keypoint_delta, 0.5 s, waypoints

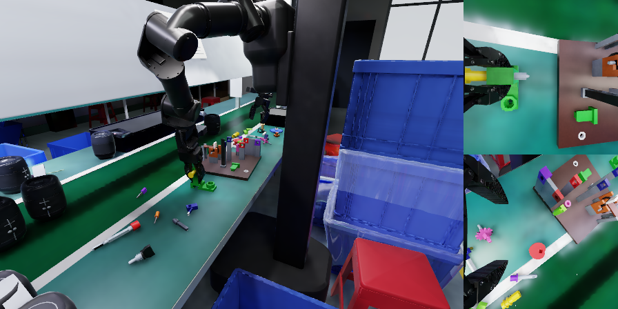R 150 377 1414, -26 95 -15, -49 0 87, 105. L -151 483 899, 8 97 25, 94 0 -33, 26. Camera 533, 0 38 92, 100 0 0

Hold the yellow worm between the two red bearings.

R479526565475509568506489465 L500495498517501495481501508
